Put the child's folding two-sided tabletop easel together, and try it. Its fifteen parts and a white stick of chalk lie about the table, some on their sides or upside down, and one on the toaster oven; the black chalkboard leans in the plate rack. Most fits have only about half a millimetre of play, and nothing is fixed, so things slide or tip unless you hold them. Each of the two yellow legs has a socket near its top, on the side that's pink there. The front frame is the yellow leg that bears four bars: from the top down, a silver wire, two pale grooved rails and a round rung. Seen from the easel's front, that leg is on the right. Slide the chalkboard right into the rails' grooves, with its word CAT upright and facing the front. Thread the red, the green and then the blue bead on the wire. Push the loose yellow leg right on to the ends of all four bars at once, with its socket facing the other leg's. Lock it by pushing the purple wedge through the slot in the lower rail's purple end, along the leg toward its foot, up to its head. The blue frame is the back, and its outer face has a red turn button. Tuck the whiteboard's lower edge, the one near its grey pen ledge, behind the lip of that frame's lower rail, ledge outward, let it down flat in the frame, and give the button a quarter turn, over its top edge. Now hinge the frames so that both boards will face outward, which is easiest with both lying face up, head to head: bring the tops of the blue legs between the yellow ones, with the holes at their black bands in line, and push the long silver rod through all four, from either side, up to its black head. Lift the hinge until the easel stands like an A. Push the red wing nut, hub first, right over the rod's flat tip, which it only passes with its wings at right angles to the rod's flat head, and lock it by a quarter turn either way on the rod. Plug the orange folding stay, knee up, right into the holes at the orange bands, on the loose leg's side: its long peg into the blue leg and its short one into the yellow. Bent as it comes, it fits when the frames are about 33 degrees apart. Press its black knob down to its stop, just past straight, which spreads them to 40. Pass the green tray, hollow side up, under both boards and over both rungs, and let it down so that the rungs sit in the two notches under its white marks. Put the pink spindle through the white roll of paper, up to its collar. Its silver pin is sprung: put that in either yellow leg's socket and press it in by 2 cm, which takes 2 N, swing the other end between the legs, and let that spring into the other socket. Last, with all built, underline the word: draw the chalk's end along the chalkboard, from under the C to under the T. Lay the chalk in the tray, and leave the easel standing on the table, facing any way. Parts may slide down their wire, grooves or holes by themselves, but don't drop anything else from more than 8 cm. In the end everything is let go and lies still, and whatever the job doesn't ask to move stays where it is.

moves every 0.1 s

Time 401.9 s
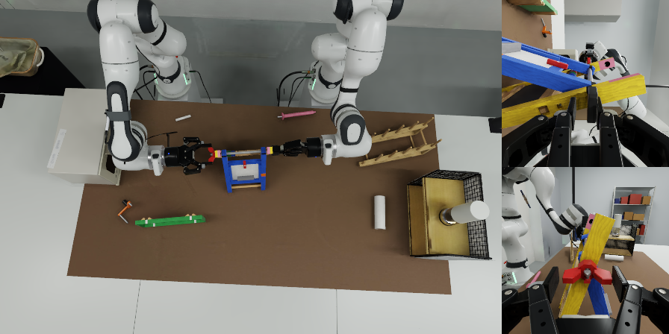C575 R465794344600499508507497400068e396727439 L519796348400501493499400499026e591724449

L500493497
L500493497
L500493497
L501493497
L501494498
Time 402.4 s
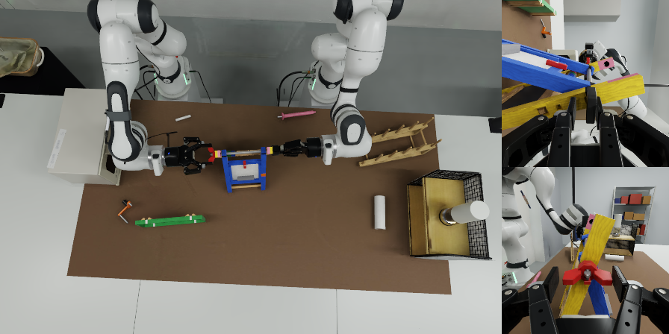C575 R465794344600499508508498400068e396727439 L519796348400501493499400500026e591724449

L501495498
L501496499
L501497500
R487500499 L511497501
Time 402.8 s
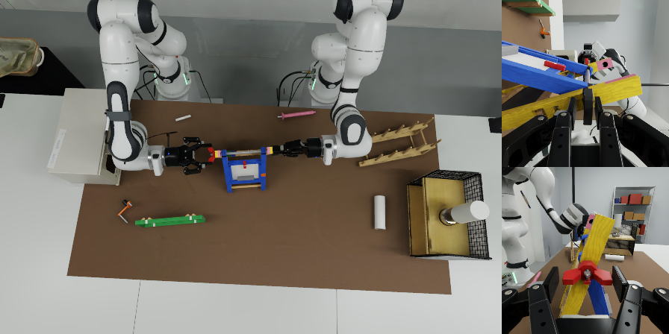C575 R465794344600499508508498400068e396727439 L519795347400501493499400500026e591724449

R475500498 L522498502
R464500497 L532499502
R458500497 L538501504
R455504500501502502475 L540503507
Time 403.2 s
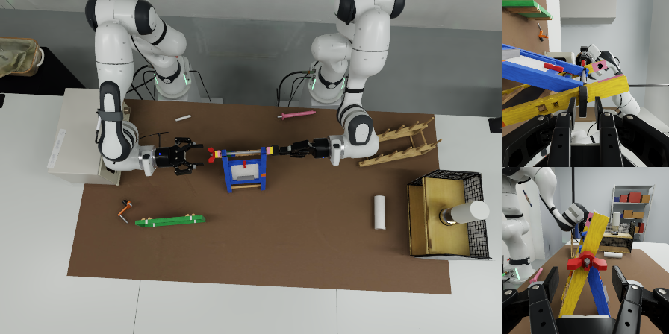C575 R455795343600500507507498400067e394728439 L527794346400499491501400501026e593724449

R455507503501504506475 L539504509
R458512509502508512476 L538505510
R461515515503510517491 L536505511
R463517519503513522500 L525505510
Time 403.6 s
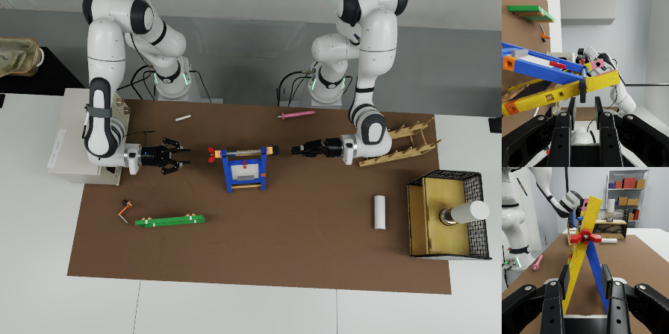C575 R441800343599512501501501400043e392727442 L538794347400499491501400501026e595724449

R464518522503514524500 L515505509
R465518522502515524500 L506505508
R464519521502515524500 L503505508
R463521519503516524500 L502504507
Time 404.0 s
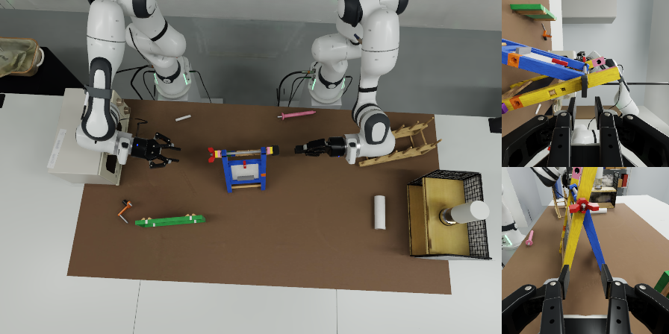C575 R430806346593536490488503401043e395723455 L540794348400500492500400500026e595724449

R462523517503516524500 L503502504
R462524513503515524500 L502501502
R463524511503515524500
R464524506503515524500
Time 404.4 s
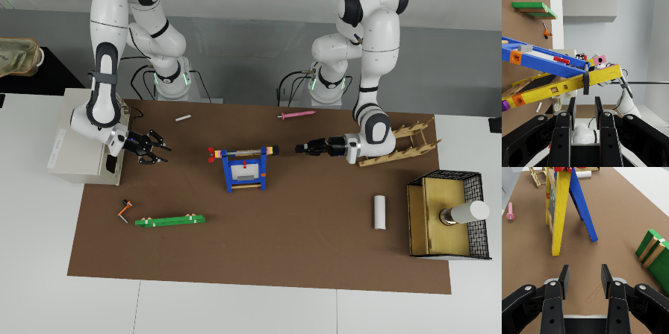C575 R418813347579557479473501404043e397721464 L540795349400500493500400500026e595724449

R464525502503515525500
R465525498503514525500
R464525494503514525500
R464525489503514524500
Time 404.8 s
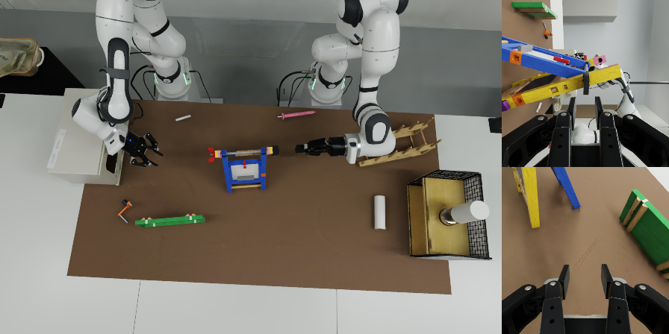C575 R407819344559576471461496408043e400721468 L540795349400500493500400500026e595724449

R463525485503514524500
R474519490502510517500
R474521486502510516500
R471523480503510517500
